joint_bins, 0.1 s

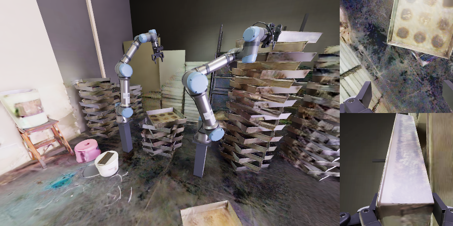R joints -145 -64 -91 -21 111 91, 206 -833 1275, 83 -55 6, 5 -2 -100, 64. L joints -116 -97 -35 -125 89 94, 358 145 1099, 21 -12 -97, -83 50 -24, 87. Camera -984 -559 1108, 85 36 -39, 39 -92 0

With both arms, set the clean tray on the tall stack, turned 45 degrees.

128 128 128 128 128 128 66 128 128 128 128 128 128 255
